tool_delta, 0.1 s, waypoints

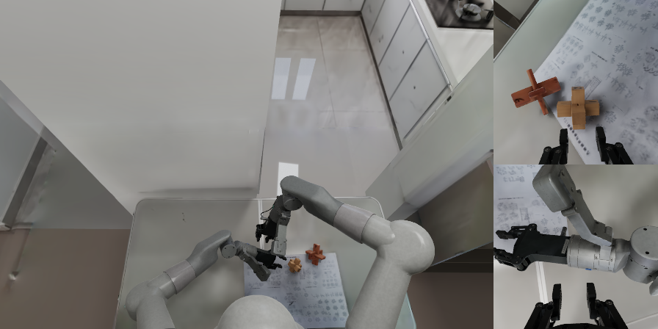R 62 1088 286, -30 90 -30, -95 -30 5, 27. L 142 1272 236, 85 50 -15, -44 55 -71, 32. Camera 1342, 0 88 48, 100 0 0

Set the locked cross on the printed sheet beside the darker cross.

R500499500500500500499 L499499485500500500501
